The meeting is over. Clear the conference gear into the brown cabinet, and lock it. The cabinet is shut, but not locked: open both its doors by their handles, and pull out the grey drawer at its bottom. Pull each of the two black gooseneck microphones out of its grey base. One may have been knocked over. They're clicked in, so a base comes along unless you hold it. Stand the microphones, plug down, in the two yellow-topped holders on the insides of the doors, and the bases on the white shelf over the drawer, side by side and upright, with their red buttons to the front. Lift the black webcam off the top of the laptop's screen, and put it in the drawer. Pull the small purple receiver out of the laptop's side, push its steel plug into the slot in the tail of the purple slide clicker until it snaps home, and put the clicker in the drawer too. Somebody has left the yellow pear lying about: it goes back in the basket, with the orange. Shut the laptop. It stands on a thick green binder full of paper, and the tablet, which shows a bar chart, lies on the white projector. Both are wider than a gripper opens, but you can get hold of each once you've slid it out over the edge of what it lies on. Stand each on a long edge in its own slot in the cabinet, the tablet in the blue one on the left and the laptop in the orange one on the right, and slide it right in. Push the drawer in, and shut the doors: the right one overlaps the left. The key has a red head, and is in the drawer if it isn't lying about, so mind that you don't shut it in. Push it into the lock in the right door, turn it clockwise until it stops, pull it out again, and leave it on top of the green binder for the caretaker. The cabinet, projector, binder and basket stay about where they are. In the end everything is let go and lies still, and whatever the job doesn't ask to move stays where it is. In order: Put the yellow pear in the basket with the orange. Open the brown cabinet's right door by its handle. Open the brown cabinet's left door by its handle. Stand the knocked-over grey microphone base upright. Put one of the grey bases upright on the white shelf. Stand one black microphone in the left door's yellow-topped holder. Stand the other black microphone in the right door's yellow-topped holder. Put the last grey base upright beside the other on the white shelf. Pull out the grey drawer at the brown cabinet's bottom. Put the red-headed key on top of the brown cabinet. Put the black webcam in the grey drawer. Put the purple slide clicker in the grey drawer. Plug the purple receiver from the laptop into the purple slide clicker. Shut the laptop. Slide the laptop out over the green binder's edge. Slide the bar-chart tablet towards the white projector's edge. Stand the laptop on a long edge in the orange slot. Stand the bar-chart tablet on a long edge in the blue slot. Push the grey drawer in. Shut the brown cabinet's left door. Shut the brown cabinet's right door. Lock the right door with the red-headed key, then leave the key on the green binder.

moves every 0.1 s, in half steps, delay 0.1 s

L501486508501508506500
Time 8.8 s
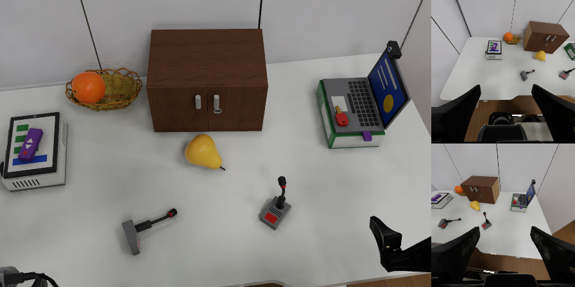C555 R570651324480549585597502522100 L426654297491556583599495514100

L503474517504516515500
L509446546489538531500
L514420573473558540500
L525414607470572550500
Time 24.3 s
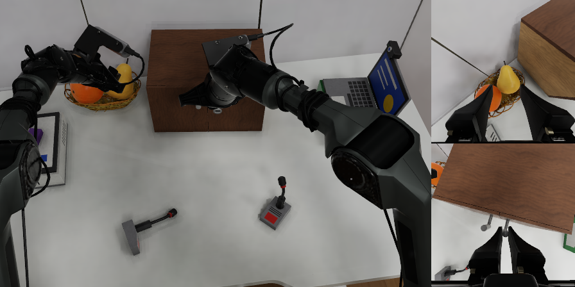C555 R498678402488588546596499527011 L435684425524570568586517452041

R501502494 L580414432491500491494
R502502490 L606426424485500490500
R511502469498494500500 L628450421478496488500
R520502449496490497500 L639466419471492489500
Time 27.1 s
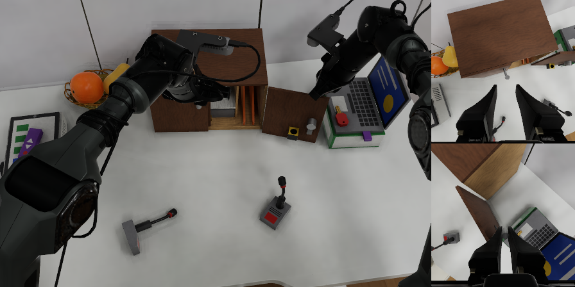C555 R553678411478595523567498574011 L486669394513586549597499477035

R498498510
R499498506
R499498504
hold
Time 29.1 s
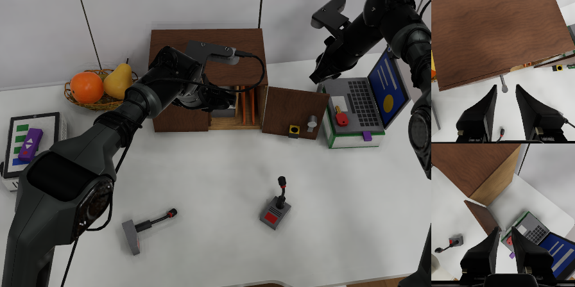C555 R552670413476594525570499572024 L489680399513586550597499476035

R502496490 L493504507
R499498494 L493504507
R497500495 L495502507
R498504498 L495504505
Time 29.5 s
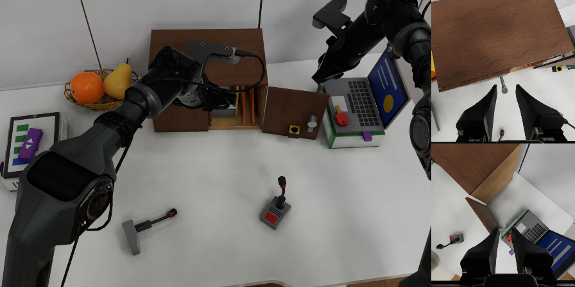C555 R553669413477594525569498572024 L489680399513585550597499476035

R498504498 L496504501
R498504498 L498504500
R498504498
hold
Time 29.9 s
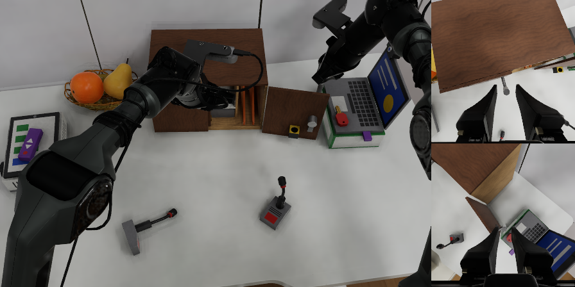C555 R553669412477594525569498572024 L489680400513585551597499477035

hold
hold
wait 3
L498500500500500500473
L498500500500500500473
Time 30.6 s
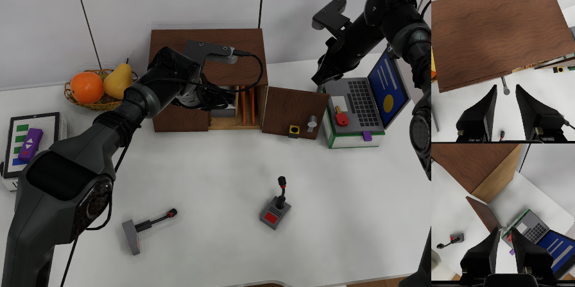C555 R553669412477594525569498572024 L489680400513585550597499477023

L500498500500500500486
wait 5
L498498498
L497498493
L488500474498506502500
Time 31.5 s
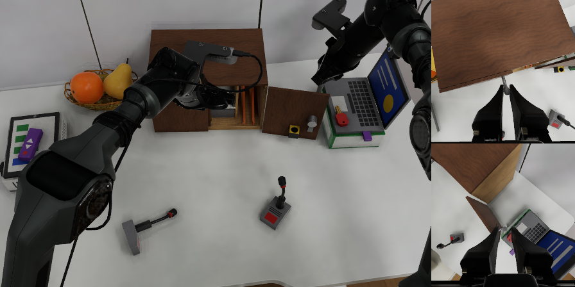C555 R553669412477594525569498572024 L488680400513585550597499477011

L479500452496510501500
L461502429494514501500
L441504413491516503500
L422504418493518503500
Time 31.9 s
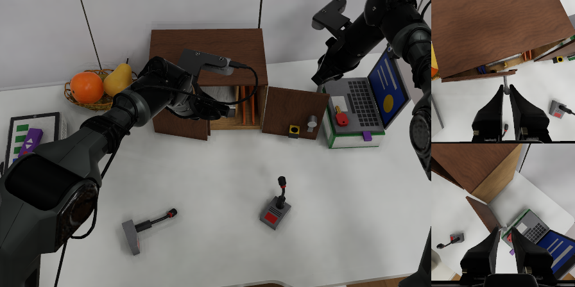C555 R553669412477594525569498572024 L485680392516586549595500469011

L407504426493518503500
L395504447493518503500
L385504459493516505500
L379502482493516505500
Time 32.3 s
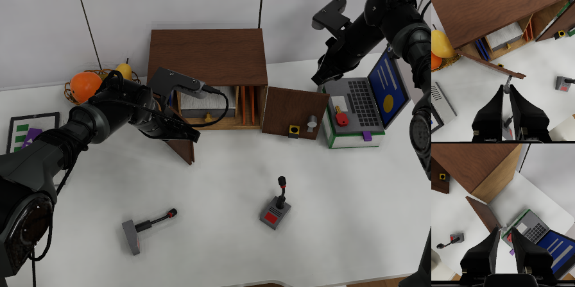C555 R553669412477594525569498572024 L472680380521588543590500457011

L375502498495514503500
L375500520495514503500
L378500539497514504500
L391498559498516502500
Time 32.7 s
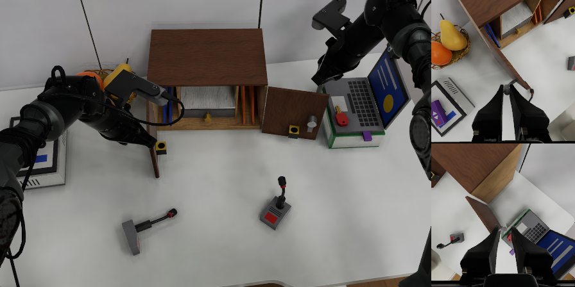C555 R553669412477594525569498572024 L454680378523590536585500447011

L403496573500516502500
L423494589500518500500
L438494597500518500500
L457494600507518495500
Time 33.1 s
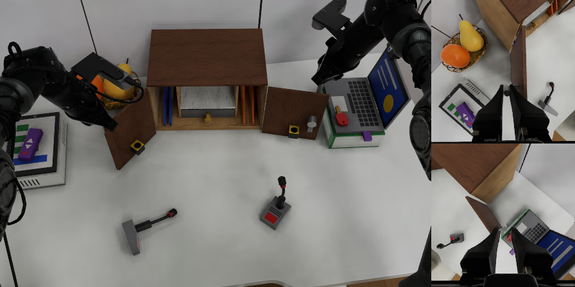C555 R553669412477594525569498572024 L437680390525592531579500438011

L474494597512518490500
L489494579514514486500
L496496560514510486500
L500496535512504490500
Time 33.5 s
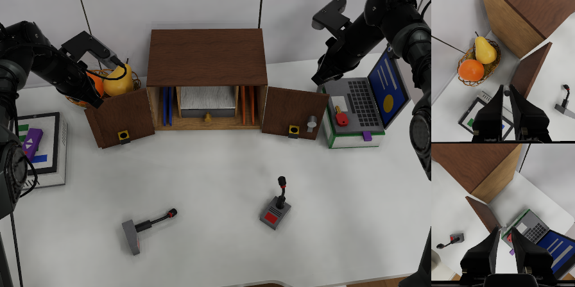C555 R553669412477594525569498572024 L432680404531589532572500431011

L503498521507500493500
L502498514505498495500
L502498512
L502498511
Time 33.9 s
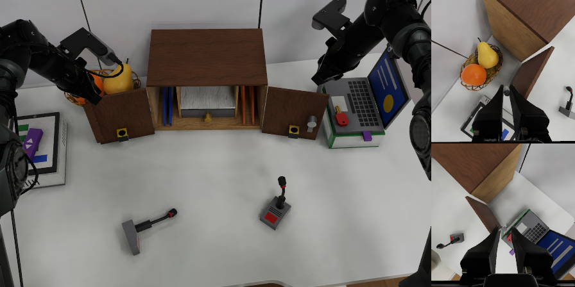C555 R553669412477594525569498572024 L432680406534588533570500429011

L502498511
L500498510
L501498508
L501498506
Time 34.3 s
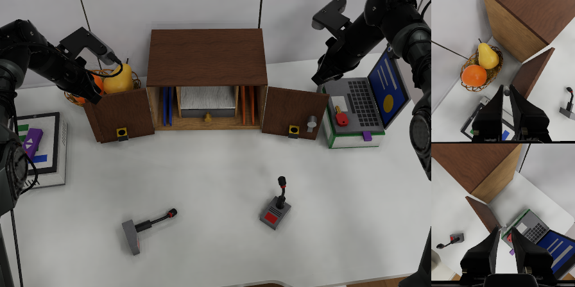C555 R553669412477594525569498572024 L432680407535587534571499429011

hold
hold
hold
hold
L502498500500500500514
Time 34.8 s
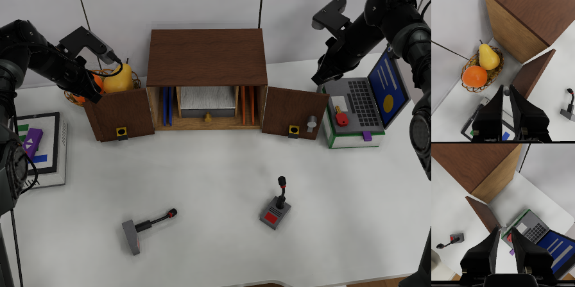C555 R553669412477594525569498572024 L432680407535587535571499430011

L500498500500500500514
L503482496500502502509
L504470488
L521450471497504506500
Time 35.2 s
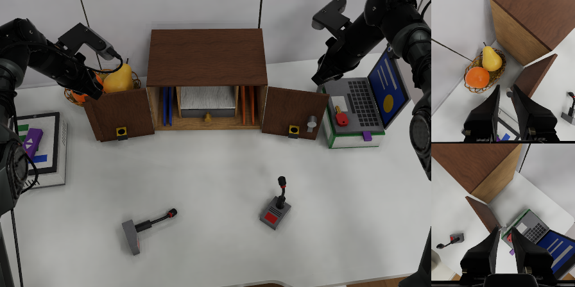C555 R553669412477594525569498572024 L432679409535586538573500432024

L534438451496504510500
L562436419493508515500
L587444390489514518500
L590460367484518522500
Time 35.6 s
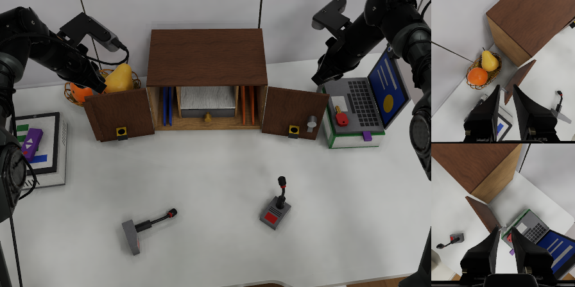C555 R553669412477594525569498572024 L440667401531587538573503432024

L584468356484518526500
L567488351485518528500
L553502347485516528500
L540544365479516531500
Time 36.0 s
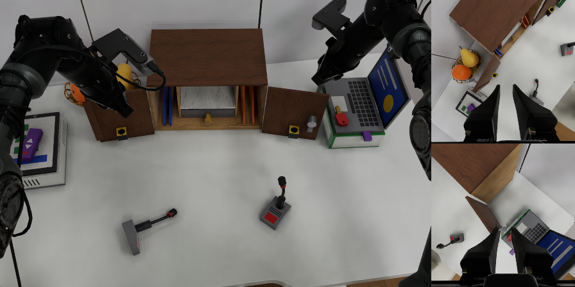C555 R553669412477594525569498572024 L452662382525592530567506426024

L531578385474516532500
L522612402468518535500
L517632408463520539500
L509638404463522543500
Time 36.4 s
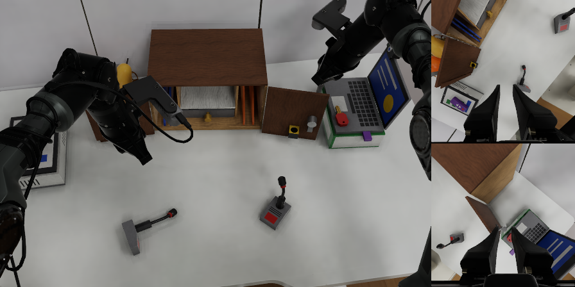C555 R553669412477594525569498572024 L459673364512598516560506421024

L502642399460524546500
L491630395464526547500
L481618394466526549500
L476586413473524540500
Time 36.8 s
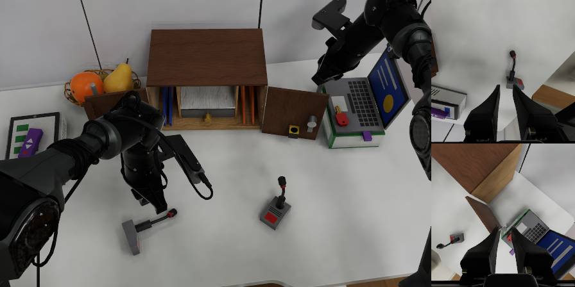C555 R553669412477594525569498572024 L461694348491600496551501414024

L476560433480520533500
L480530460489514520500
L483512477494510513500
L484504485494508509500
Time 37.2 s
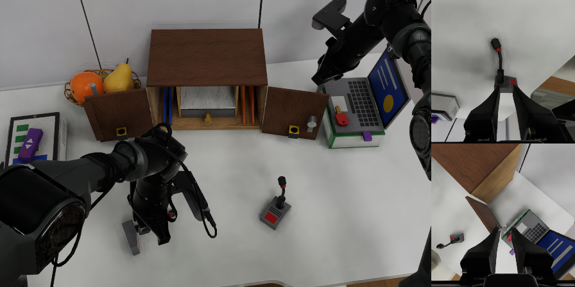C555 R553669412477594525569498572024 L460703340478597489545500411024

L484502485495508507500
L484502485495508507500
L484502485495508507500
L487500490495508507500
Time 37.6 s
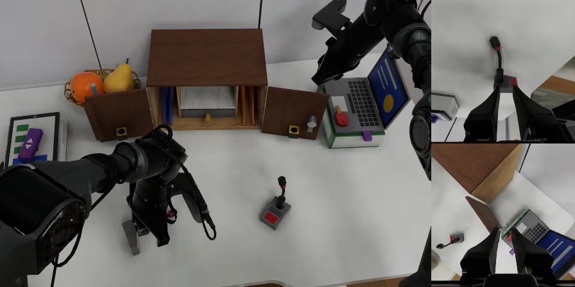C555 R553669412477594525569498572024 L459704339476596489544500410024

L491500492497506506500
L493498493
L495500493
L498500498
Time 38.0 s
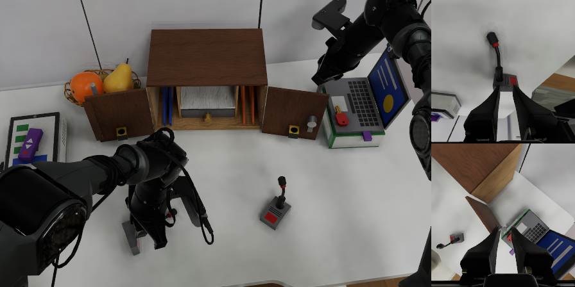C555 R553669412477594525569498572024 L458704339474596488542501409024

L500498500
L500500500
hold
hold
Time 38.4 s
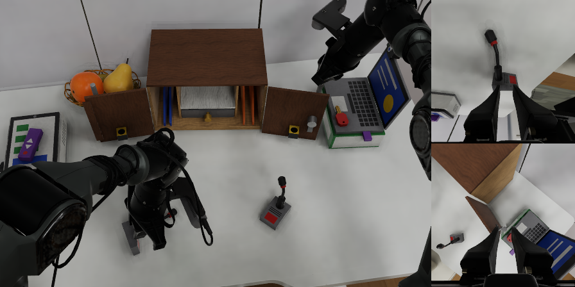C555 R553669412477594525569498572024 L458704338473596488542500409024

L502500502500500498540
L502500502500500498540
L500500502500500500537
L500500500500498500518
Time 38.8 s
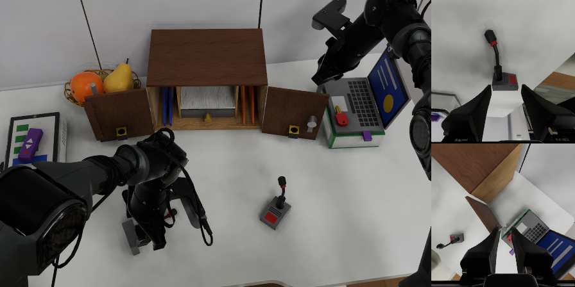C555 R553669412477594525569498572024 L458704338473596488541500409069

L502500500500498498506
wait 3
L500500502
L498502502
L494510501
L490518498500500500500
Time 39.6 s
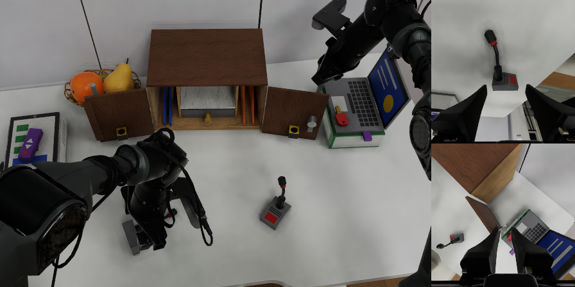C555 R553669412477594525569498572024 L458704338474596488541500409075

L485532495
L479542495
L481544493
L483542495
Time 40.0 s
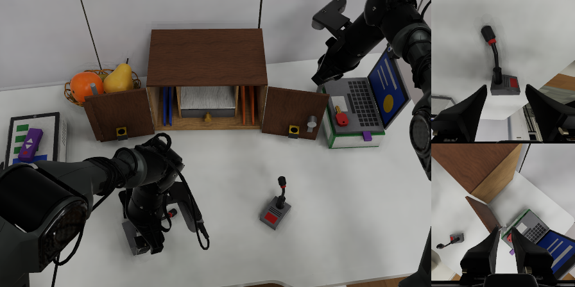C555 R553669412477594525569498572024 L455709337474596487542499409075

L488532496
L490524498
L492514499
L494508499
